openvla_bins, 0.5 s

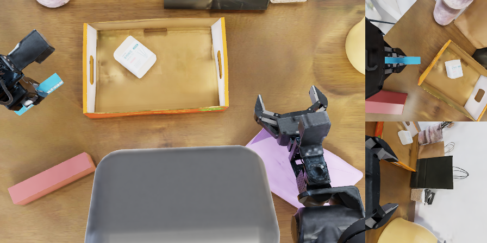R 213 -71 971, -17 -87 46, 99 -17 4, 107. L -321 -64 1011, 20 5 98, 63 76 -17, 16. Camera 1082, 0 -21 -98

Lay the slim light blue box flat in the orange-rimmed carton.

128 128 128 128 128 128 255 167 117 130 129 113 61 24
